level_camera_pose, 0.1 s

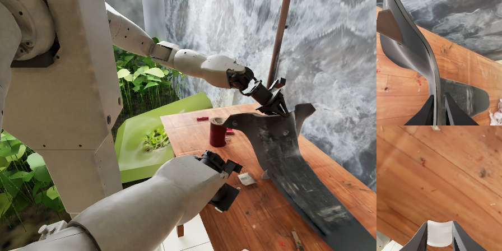R 101 571 461, 25 92 29, 76 -1 -65, 25. L 355 421 732, 76 58 -29, 24 -67 -71, 12. Camera 626, 0 54 84, 100 0 0
R525643365525592529576499435025 L589605433576558471524433429012

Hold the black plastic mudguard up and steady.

R527646368526592529577499436018 L588606433576558470524433430020
